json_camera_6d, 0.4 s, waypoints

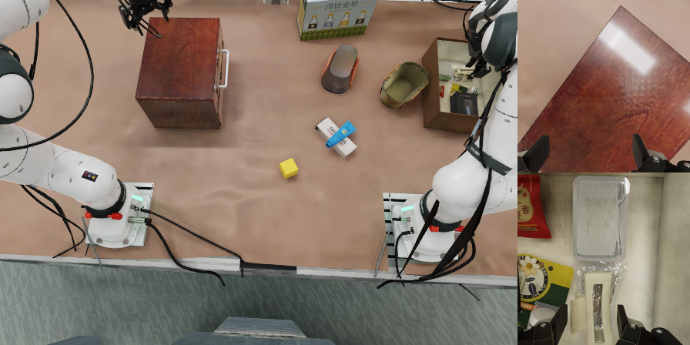R 840 -402 1231, 0 34 94, 15 -93 34, 57. L -324 -450 960, 0 34 94, 80 -57 20, 88. Camera 1080, 0 -34 -94
{"right": {"position": [0.840, -0.402, 1.231], "rotation": [-0.988, -0.144, 0.056, 0.154, -0.929, 0.337], "gripper": 0.057}, "left": {"position": [-0.324, -0.450, 0.960], "rotation": [-0.603, -0.749, 0.274, 0.797, -0.569, 0.202], "gripper": 0.088}}

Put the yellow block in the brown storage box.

{"right": {"position": [0.818, -0.413, 1.162], "rotation": [-0.994, -0.105, 0.040, 0.112, -0.935, 0.337], "gripper": 0.058}, "left": {"position": [-0.324, -0.450, 0.960], "rotation": [-0.603, -0.749, 0.274, 0.797, -0.569, 0.202], "gripper": 0.088}}
